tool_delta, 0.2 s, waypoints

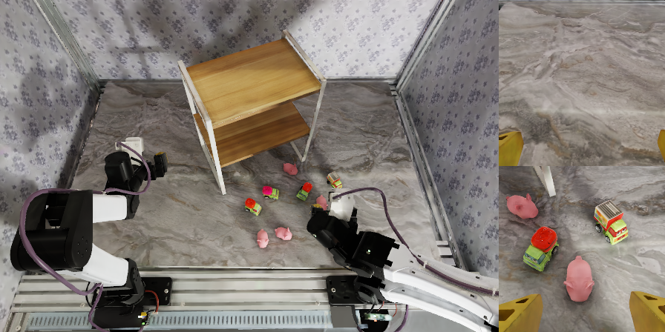R 216 770 311, 4 58 82, 100 -1 -5, 57. L -328 783 490, -3 45 89, 100 -2 4, 93. Camera 852, 0 86 50, 100 1 0

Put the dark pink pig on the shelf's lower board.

R485493526502498499499
